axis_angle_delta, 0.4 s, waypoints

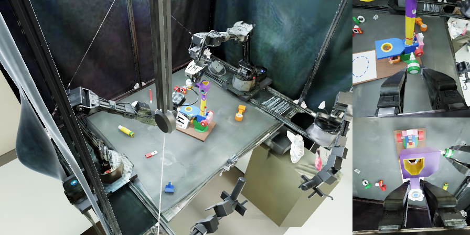R -21 -31 290, -2 -1 -100, -25 97 0, 18. L -79 79 178, 6 -84 -53, -99 -12 8, 23. Camera -682 661 1017, 54 -46 -71, -66 -75 0

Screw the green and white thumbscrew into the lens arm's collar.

right position: 0.0 0.0 0.0; gripper: 0.0
left position: -2.2 -1.4 4.9; rotation: -0.50 0.50 0.71 18.4; gripper: 0.0
